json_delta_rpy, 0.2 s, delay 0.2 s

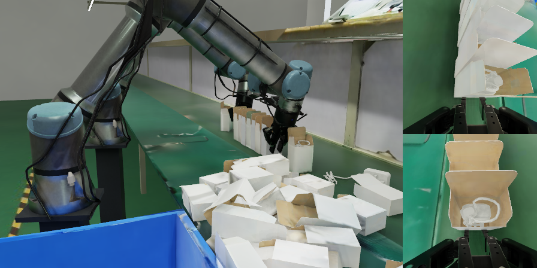R 623 70 25, -10 37 -92, 97 25 0, 26. L 549 370 25, -20 -45 -87, -91 -24 34, 26. Camera 274 -1121 364, 7 97 -23, 100 -7 0

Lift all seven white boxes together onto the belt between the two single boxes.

{"right": {"position": {"x": -1.3, "y": -6.3, "z": 27.3}, "grip": 0.32}, "left": {"position": {"x": -4.1, "y": 4.0, "z": 26.8}, "grip": 0.32}}
